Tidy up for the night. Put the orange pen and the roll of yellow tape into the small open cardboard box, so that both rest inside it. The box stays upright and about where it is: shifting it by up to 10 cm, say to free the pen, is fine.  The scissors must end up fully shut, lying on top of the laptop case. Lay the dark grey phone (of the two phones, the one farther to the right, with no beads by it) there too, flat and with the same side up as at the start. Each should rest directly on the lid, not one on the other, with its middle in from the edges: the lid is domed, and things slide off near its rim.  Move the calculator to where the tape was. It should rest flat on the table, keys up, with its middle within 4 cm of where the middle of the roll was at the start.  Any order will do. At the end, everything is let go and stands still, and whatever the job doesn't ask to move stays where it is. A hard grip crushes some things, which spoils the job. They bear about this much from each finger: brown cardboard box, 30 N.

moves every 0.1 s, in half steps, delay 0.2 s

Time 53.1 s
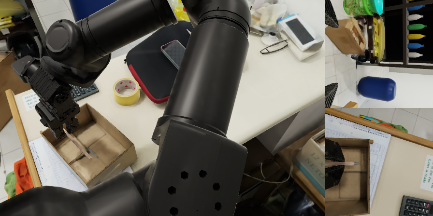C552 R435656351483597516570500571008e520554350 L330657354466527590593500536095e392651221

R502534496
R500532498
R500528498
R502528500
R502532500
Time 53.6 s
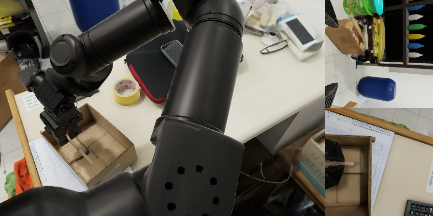C552 R435664350483597516570500572008e518558352 L330657354466527590593500536095e392651221

R502534500
R502534498
R500532498
R500528498
R500516500500500498514
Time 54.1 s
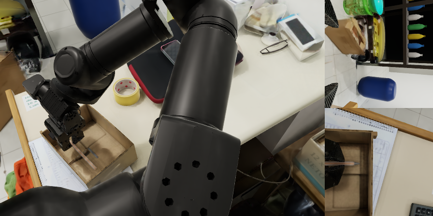C552 R435671350483597516570500572008e516561353 L330657354466527590593500536095e392651221

R502508500500500498512
R500502502500500500509
hold
hold
hold
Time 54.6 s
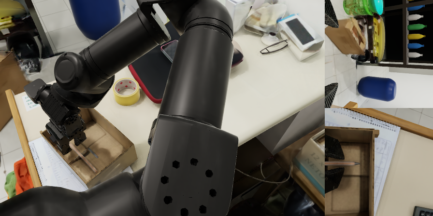C552 R435673350484597516570500572018e515562353 L330657354466527590593500536095e392651221

hold
R500452500
R500402500
R491372507
R491370509
R510396533504500502516
R524418560504500502516
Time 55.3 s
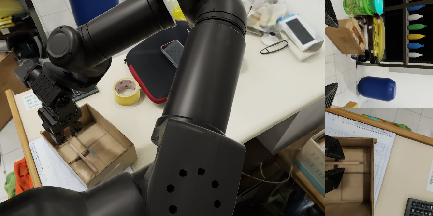C552 R436656349485598514570500571018e520555350 L330657354466527590593500536095e392651221

R535432573502502502512
R535434573502502502505
R519460543
R503484516
hold
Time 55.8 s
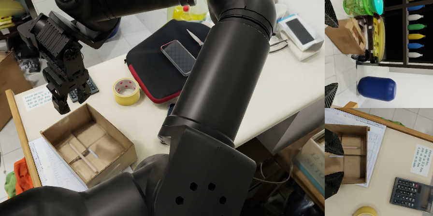C552 R443638362485598515569500572033e528549346 L330657354466527590593500536095e392651221

hold
R500510522502506504500e506510502
R508542585503522508500e513536509
R536586651507540511500e521564513
R576618680509550509500e527578512
R605622658508546505500e530574506
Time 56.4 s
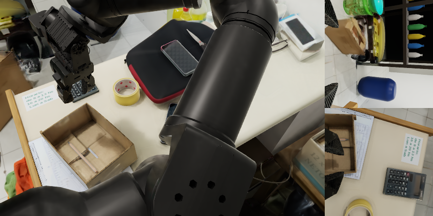C552 R444642376482596521577501564034e530552347 L330657354466527590593500536095e392651221

R591592603506530500500e522552502
R545544539502512498500e510524501
R510512505
hold
hold
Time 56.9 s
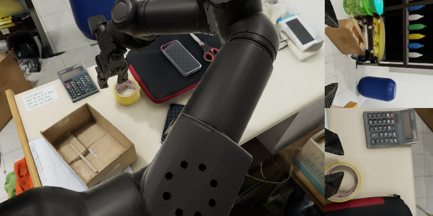C552 R461662403485594531591500542034e535565348 L330657354466527590593500536095e392651221

hold
R500512502
R500524502
R500530500
R500532500
R500534500
